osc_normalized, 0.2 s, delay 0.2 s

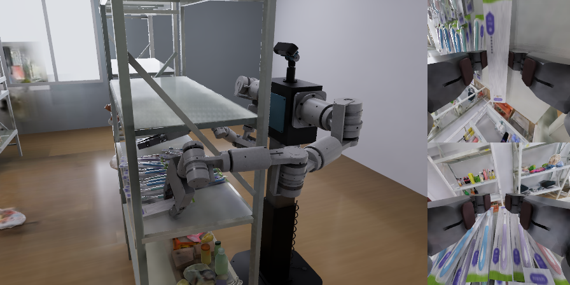R 717 -337 115, 96 -6 -26, -11 -97 -22, 44. L 666 201 30, 6 -62 -78, -8 78 -62, 53. Camera 892 1350 733, -32 -88 -34, -94 34 0

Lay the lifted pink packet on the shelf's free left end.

[-0.013, -0.067, -0.023, -0.050, 0.043, -0.028, 0.14, -0.003, -0.010, 0.034, 0.001, -0.003, 0.000, -0.03]
